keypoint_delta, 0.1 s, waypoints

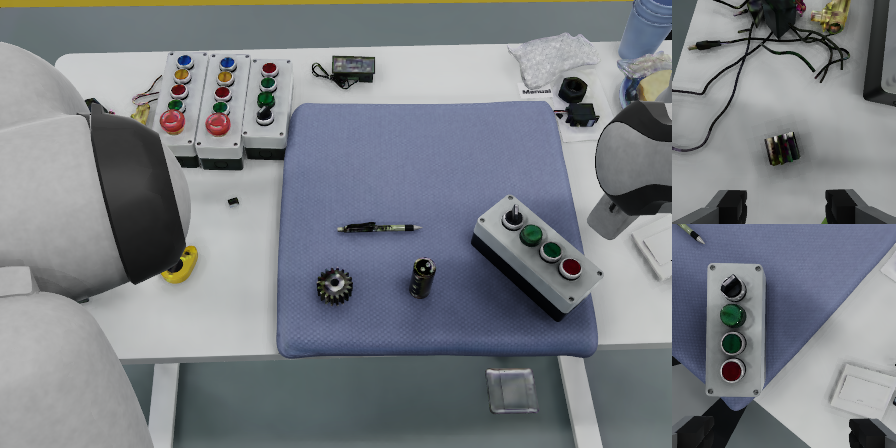R 365 679 438, 0 100 0, 76 0 65, 77. L -364 821 559, -4 98 17, 98 1 19, 44. Camera 901, 0 86 52, 100 0 0

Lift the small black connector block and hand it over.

R499500501499500495505500501 L496505503505498508497500505
